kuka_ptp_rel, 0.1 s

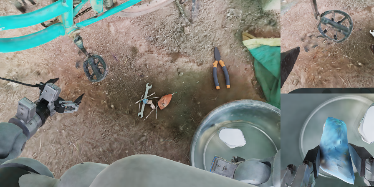R joints 24 56 -133 123 74 -30 36, 189 -242 144, 12 -7 -99, 99 -9 13, 44. L joints 118 -61 -50 -113 -24 9 17, 290 345 222, 77 -20 -61, -25 -97 0, 101. Camera 100 46 1192, 23 7 -97, 29 -96 0

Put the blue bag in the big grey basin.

R: PTP_REL {A1 -1.62, A2 1.36, A3 -1.37, A4 -2.01, A5 0.06, A6 2.59, A7 0.48}
R: GRIP(0.0)
